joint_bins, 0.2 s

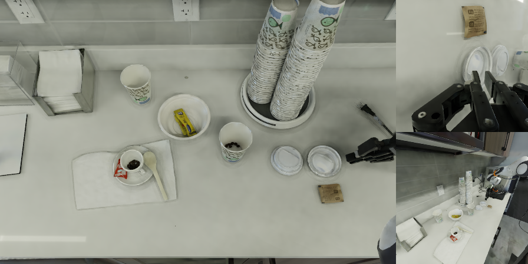R joints -32 56 0 -70 33 92 -51, 594 -200 61, -13 70 -70, -10 69 71, 16. Camera 204 157 893, 44 7 -89, 14 -99 -1

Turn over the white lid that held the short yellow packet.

128 128 128 127 128 129 127 47
